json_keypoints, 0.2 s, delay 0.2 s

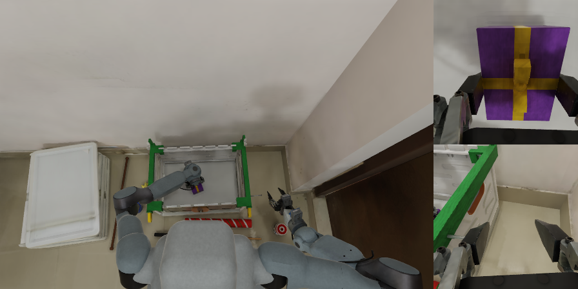R 310 -333 331, 78 26 -57, 31 -95 0, 60. L 401 85 41, 0 0 -100, 39 -92 0, 70. Camera 65 -25 1568, 37 -1 -93, 0 -100 2
{"right": {"points": [216.2, -364.0, 398.8, 297.7, -295.4, 330.7, 322.3, -371.2, 330.5]}, "left": {"points": [400.9, 84.8, 160.5, 418.2, 43.4, 40.5, 383.3, 126.3, 40.5]}}

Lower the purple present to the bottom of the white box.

{"right": {"points": [216.2, -364.0, 398.8, 297.7, -295.1, 330.7, 322.6, -371.7, 330.6]}, "left": {"points": [400.3, 84.8, 157.8, 421.5, 33.9, 37.7, 378.6, 135.8, 37.9]}}
